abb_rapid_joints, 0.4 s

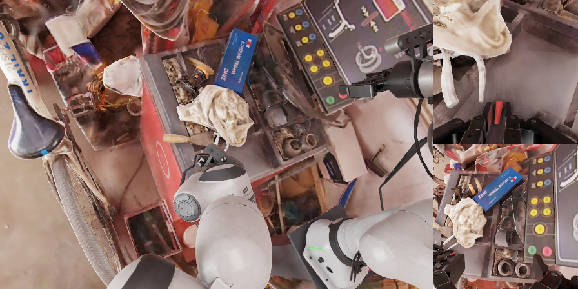R joints -3 -63 -7 -161 -3 127 -9, 353 -440 389, 48 0 -88, 1 -100 1, 88. L joints -69 44 9 -104 -147 168 141, 368 -196 -10, 28 -62 -74, -89 -46 5, 20. Camera 218 148 924, 21 -35 -91, -44 -87 23
T_ROB_R: MoveAbsJ [-3.5,-62.7,-7.2,-161.1,-3.0,126.5,-8.9], vmax, fine, tool0;
T_ROB_R: g_MoveTo 88.4;
T_ROB_L: MoveAbsJ [-68.6,43.7,8.6,-104.5,-146.6,167.5,140.7], vmax, fine, tool0;
T_ROB_L: g_MoveTo 20.2;

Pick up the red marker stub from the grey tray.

T_ROB_L: MoveAbsJ [-68.6,43.8,8.6,-104.4,-146.5,167.5,140.6], vmax, fine, tool0;
T_ROB_L: g_MoveTo 0.0;
